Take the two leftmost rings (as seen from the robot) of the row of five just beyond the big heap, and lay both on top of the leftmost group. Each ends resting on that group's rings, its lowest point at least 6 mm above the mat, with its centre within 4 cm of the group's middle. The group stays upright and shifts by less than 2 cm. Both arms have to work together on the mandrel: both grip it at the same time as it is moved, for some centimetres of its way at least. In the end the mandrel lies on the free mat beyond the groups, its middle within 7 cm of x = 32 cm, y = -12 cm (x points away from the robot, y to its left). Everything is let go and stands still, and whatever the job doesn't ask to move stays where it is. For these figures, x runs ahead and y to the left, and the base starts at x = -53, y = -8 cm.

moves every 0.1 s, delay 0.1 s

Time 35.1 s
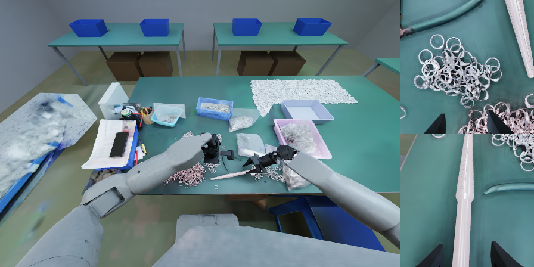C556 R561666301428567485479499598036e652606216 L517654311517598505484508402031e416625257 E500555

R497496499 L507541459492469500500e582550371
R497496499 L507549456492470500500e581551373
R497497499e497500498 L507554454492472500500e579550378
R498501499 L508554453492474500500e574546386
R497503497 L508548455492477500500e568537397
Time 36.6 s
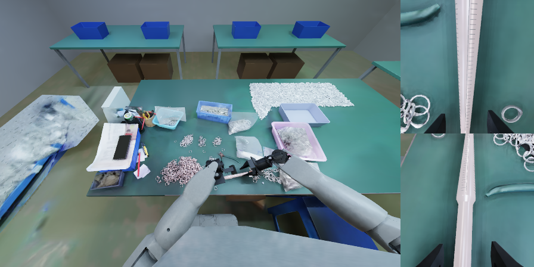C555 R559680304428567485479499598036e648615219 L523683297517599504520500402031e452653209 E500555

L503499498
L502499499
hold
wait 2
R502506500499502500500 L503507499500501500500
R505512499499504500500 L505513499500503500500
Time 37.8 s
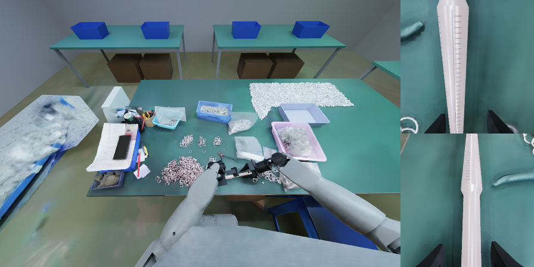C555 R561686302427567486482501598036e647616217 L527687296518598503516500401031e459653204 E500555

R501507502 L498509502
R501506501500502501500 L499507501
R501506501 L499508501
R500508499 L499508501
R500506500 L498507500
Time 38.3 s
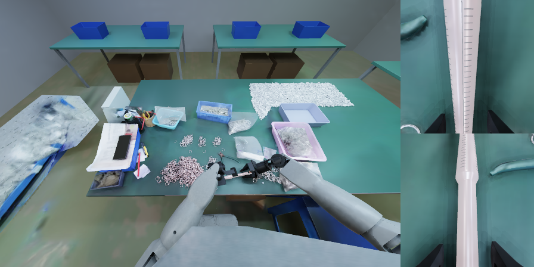C555 R562689303426566488484500599036e646618217 L526691297517599504516501401031e459653204 E500555

R499502501 L499503500
L499501500
hold
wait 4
R500500500500500500473 L499501500500500500476
R500500500500500499473 L499501500500500500475
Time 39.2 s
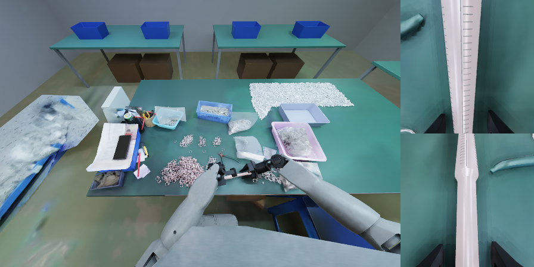C555 R561690303426566488484500599030e646618217 L526692297517599504516501401026e459653204 E500555

R500500500500500500486 L500501499500501500487
R500500500500499500493 L500501499499501500493
R500500500500499500493 L500501499499500500493
R500500500500500500493 L500501499500500500493
hold
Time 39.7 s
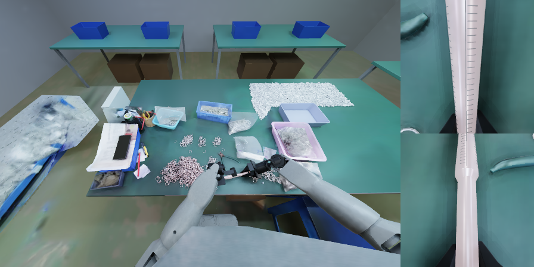C555 R561690303426566488484500599016e646618217 L526692297517599504516501401015e459653204 E500555

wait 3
R500494501 L499494500
R499487501 L499488502
R498474505 L498474506500501500490
R496463509501501500490 L496462513
R492466521502502500490 L492465527502502499490e475499540
R488475529502503501490 L489474535502502499490e440491571
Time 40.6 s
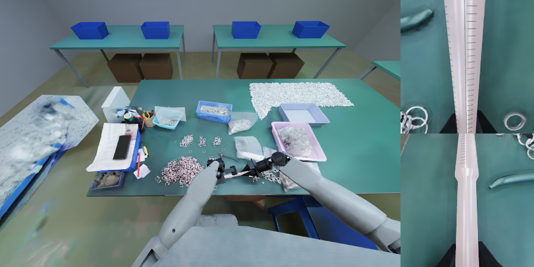C555 R560682304427567487484502599016e647616218 L525684298516599502515499401015e457653209 E500555

R489486523501503501490 L487484529
R485491525502504502490 L483489534501503501490e475493541
R484495530501504502490 L482492538501503500490
R486496530501503501490 L487495535502502500490
R487496531501503500490 L488496534502502500490e510498516
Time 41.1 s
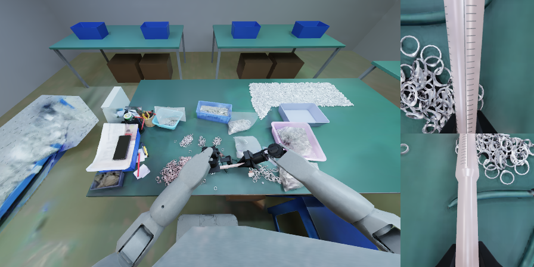C555 R554678316426567491489502599016e642621226 L518680312517599500510499400015e445650228 E500555

R486496533501504501490 L487495537502503500490e510497519
R488495532501503501490 L489495535
R487496531501503501490 L490494535501502499490
R485495532501504500490 L487494537502503499490
R486495531501503501490 L487494535502502500490
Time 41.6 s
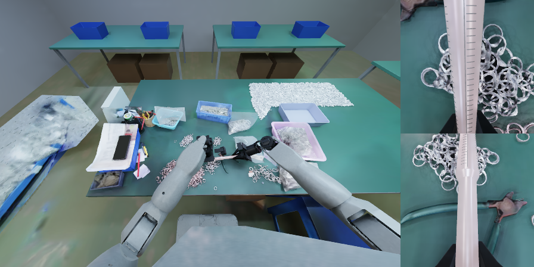C555 R548678328426567494494502600016e634625234 L512681326517599500505499400015e447649236 E500555

R486495532501503501490 L487493535502502500490e491490530
R486496533501504501490 L487494537502503500490e488487533
R485495531501504501490 L486493536
R483494531501504501490 L484493536501502501490
R485495532501503500490 L486493537501503500490e489484532
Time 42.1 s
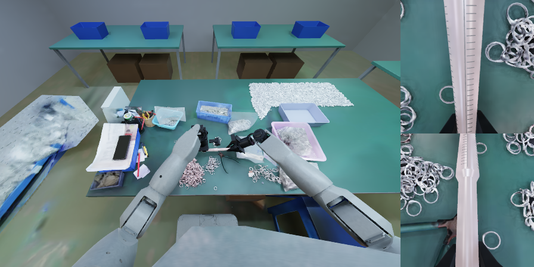C555 R541678343426567498499502600016e624629245 L505681342517599499499499400015e444644250 E500555

R486495531501503500490 L487494535e486483531
R484493532501503501490e477505520 L485491536502502500490
R484495533501504501490e475505521 L484492537502503500490
R485496529501504501490 L487494534502503500490
R486495530501504501490 L488494535501502500490e492480530
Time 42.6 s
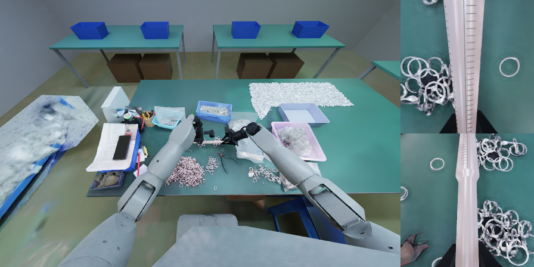C555 R534678355426567502504501600016e615631254 L498681357517599498495499400015e441638261 E500555

R487495533501504501490 L489493537501502500490e492477532
R487494532501504501490 L488490536502502500490
R482492533502504501490 L484490537502502500490
R484494533501503501490 L486493537501502500490
R487495530501503501490 L487494534501502500490e501478527
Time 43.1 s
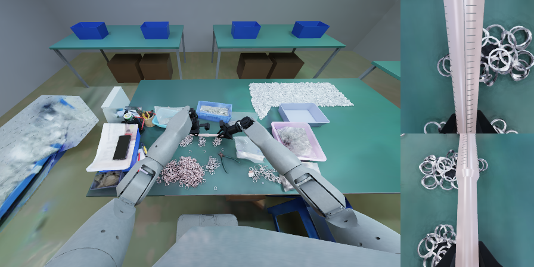C555 R527678370426567506509502600016e604630265 L491681373518598497489499401015e441628275 E500555

R487493532501504501490 L488492536502502500490e502476528
R486493534501504501490 L488491538502503500490
R485494532501504501490 L486491536501503501490
R486499531501503500490 L488497534
R488505529501503500490 L491503532502502500490
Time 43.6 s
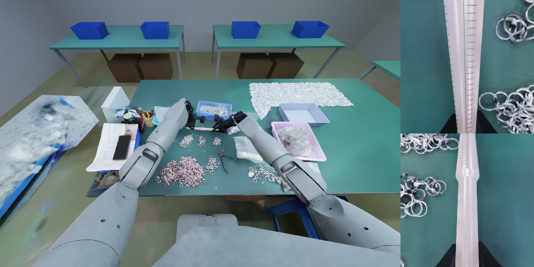C555 R520679383426567510515501599016e592627275 L484681389518598496484499401015e445619286 E500555

R492504523 L494503524
R495507515 L496506516
R498511511 L500509512
R499513509 L500511509
R499510507 L500508507
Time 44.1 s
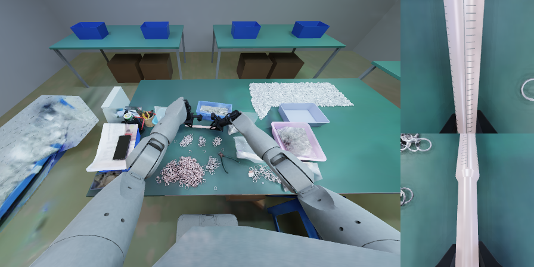C555 R518685389427567511515501599016e584624281 L482688395518598496483500401015e452613293 E500555

R499506508 L500504508
R500502507 L500500508
R501501507 L501500507
R501502506 L501501506
R500504506 L501502506
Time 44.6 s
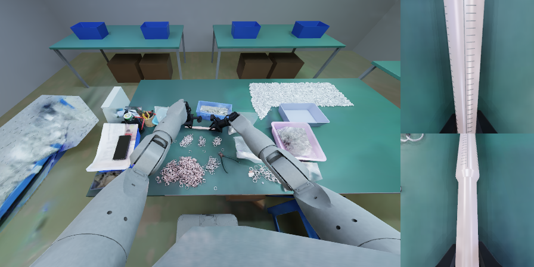C555 R517689391426567511515501599016e580622283 L481691396518598496483499401015e455610295 E500555

R500505506 L500503507
R502504505 L500502507
R502501505 L500501506
R502500504 L500502505
R502501504 L500502505
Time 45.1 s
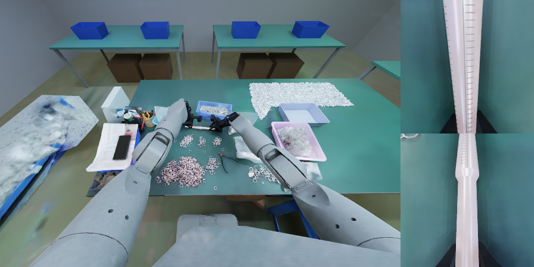C555 R517690391426566511515501599016e578622284 L481692397518598495483498402015e457608296 E500555

R502500504 L500501505
R502500504 L500501505
R502500504 L500502505
R501501503 L500502505
R501500503 L500501505
R501500502501502500519 L501502503502500501520
R501500501501502500519 L501503501502500501520
R500489498500501500515 L501492501503500501516
R500500500500500500500 L500500500500500500500 B500500500
R500500500 L500500500500500500500
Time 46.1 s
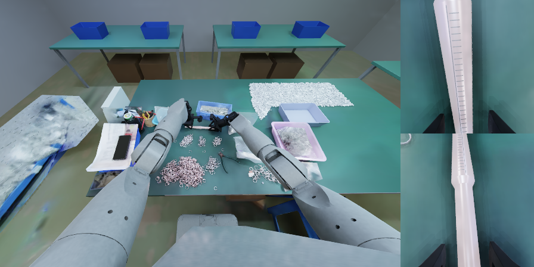C555 R516688393427567514518498598034e579622283 L482691396518598495482498402033e456609295 E500555

R500501497 L498499502
R496495497 L502497502
R499499497 L502498502
R499500497 L502498503
R499499497 L502496504
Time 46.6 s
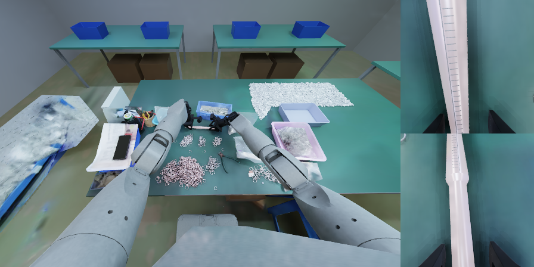C555 R517689394428567516519498598034e579622283 L481692396518598494482497402033e456610295 E500555

R498499497 L501496503
R499499497 L500497502
L501498502
L500498502
hold
hold
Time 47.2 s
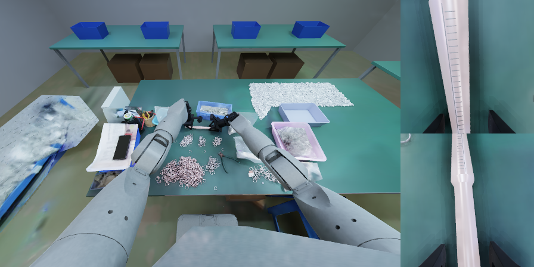C555 R516689393427567515518499598034e581623282 L482691396518598495482498402033e454610294 E500555

hold
R500488501 L500488500
R500477500 L501477500
R505461495 L496462493
R510452489 L491453486
R513460486 L487461483
R513474485 L485474484
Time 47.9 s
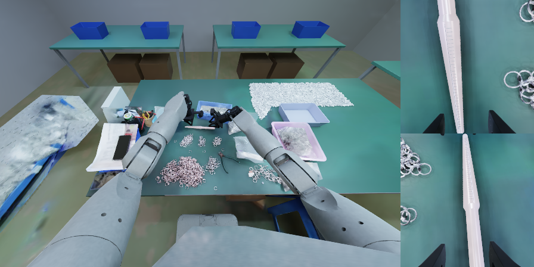C555 R517669389427566515518498598034e588624279 L482672392517598495481499402033e446613291 E500555

R508491490 L490491490
R503500495 L496499495e490500498
R500502499 L498502499e494498500
hold
L498498501
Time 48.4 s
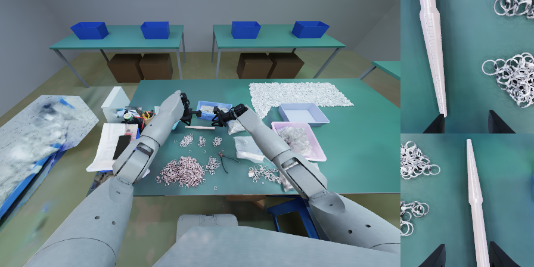C555 R520666387427567515519498598034e594625276 L480671389518598494482498402033e439615288 E500555

L498498501
L498499501
L498500500
hold
hold
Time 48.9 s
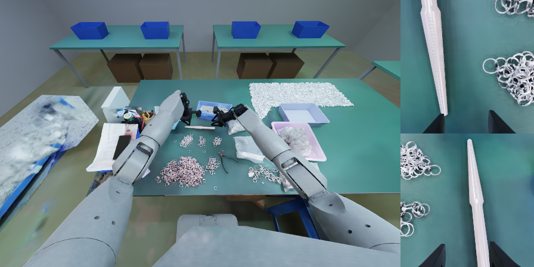C555 R520666387427567515519498598034e594625276 L480670389517598495482498402033e439615288 E500555

hold
hold
hold
hold
hold
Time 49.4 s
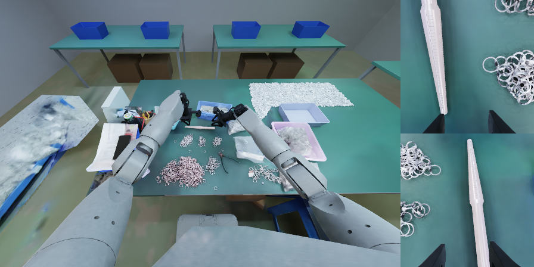C555 R520666387427567515519498598034e594625276 L480670389517598495482498402033e439615288 E500555

hold
hold
hold
hold
hold
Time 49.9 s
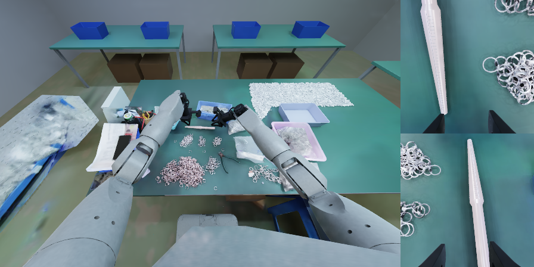C555 R520667387427567515519498598034e594625276 L480670389517598495482498402033e439615288 E500555

hold
hold
hold
hold
hold
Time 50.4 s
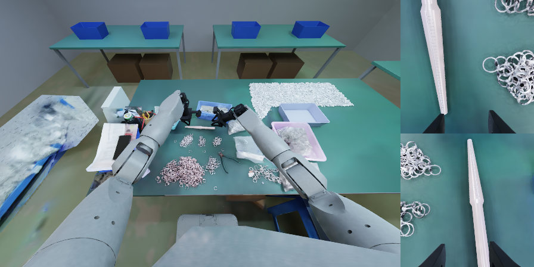C555 R520667387427567515519498598034e594625276 L480670389517598495482498402033e439615288 E500555

done
